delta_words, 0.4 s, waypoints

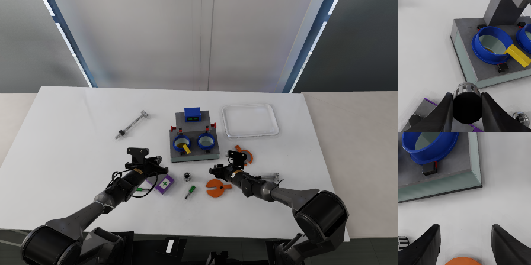R 102 890 406, -34 72 60, 92 39 6, 49. L -161 830 412, 29 60 74, 96 -20 -22, 29. Camera 960, 1 84 55, 100 -1 0

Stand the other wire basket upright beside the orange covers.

R right 13 up 28 near 27 tipnear 19 cw 14 tipleft 16 open 1 L right 90 up 42 near 50 tipaway 7 cw 14 tipright 24 close 11
